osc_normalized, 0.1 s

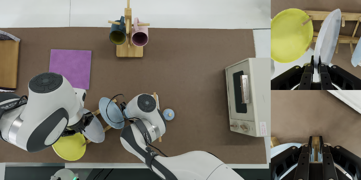R 401 27 22, -18 25 -95, -83 -56 1, 18. L 353 199 233, -45 6 -89, 52 -79 -31, 10. Camera 450 -19 875, 11 -1 -99, 0 -100 1

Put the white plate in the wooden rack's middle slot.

[0.000, 0.000, 0.000, 0.000, 0.000, 0.000, 1.00, -0.001, 0.003, -0.018, -0.014, -0.007, 0.001, 1.00]
